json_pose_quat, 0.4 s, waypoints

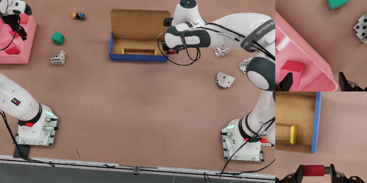R 390 -154 129, -1 1 -100, 17 -99 -1, 52. L 405 666 170, -7 7 -99, -62 -78 -1, 83. Camera -302 3 1166, 39 1 -92, 7 -100 2
{"right": {"position": [0.390, -0.154, 0.129], "rotation": [0.007, -0.996, -0.083, 0.003], "gripper": 0.052}, "left": {"position": [0.405, 0.666, 0.170], "rotation": [0.021, -0.943, 0.329, 0.046], "gripper": 0.083}}

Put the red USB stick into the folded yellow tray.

{"right": {"position": [0.440, -0.014, 0.117], "rotation": [-0.003, -1.000, -0.023, 0.001], "gripper": 0.012}, "left": {"position": [0.406, 0.781, 0.107], "rotation": [0.029, -0.903, 0.424, 0.060]}}
